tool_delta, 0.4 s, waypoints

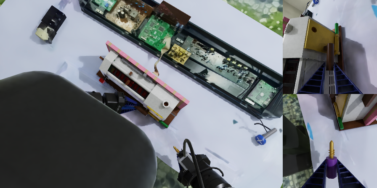R 146 909 -66, -40 79 47, 74 -3 67, 22. L -18 921 117, 87 49 -3, -41 70 -58, 20. Camera 989, 0 98 18, 100 0 0

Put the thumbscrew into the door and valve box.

R564488523491500564478 L500500500500500500499
